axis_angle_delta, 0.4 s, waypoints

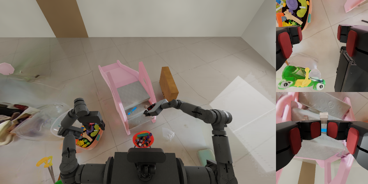R 601 -50 492, 35 40 -85, -76 65 -1, 3. L 384 441 520, 1 2 -100, 1 -100 -2, 106. Camera -65 25 1623, 63 2 -77, 2 -100 -1

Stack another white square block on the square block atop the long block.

right position: 15.5 1.0 -4.2; rotation: 0.36 -0.38 -0.85 18.1; gripper: 0.0
left position: 0.0 0.0 0.0; rotation: -0.84 -0.39 0.37 0.1
